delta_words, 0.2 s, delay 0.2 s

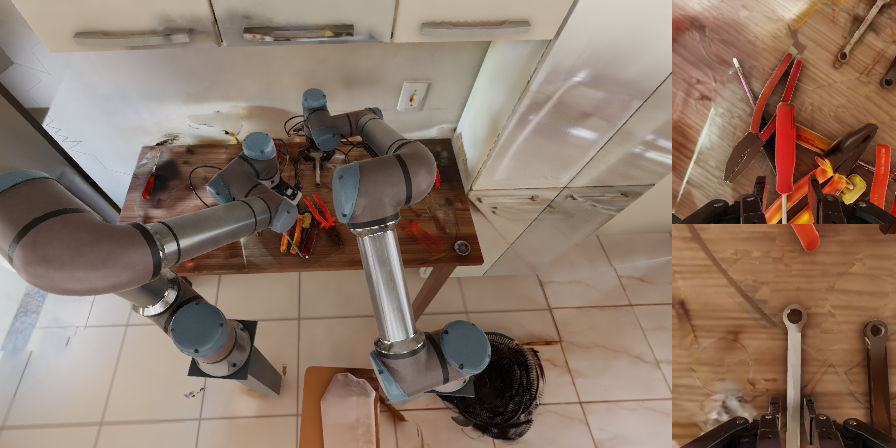R -67 1032 878, 0 100 0, -100 0 -4, 24. L -195 937 609, -3 100 3, 81 0 59, 40. Camera 1047, 0 86 51, 100 0 0

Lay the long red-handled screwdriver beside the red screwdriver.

R right 18 up 52 near 10 tipleft 1 close 1 L left 1 down 42 away 1 tipaway 0 close 1
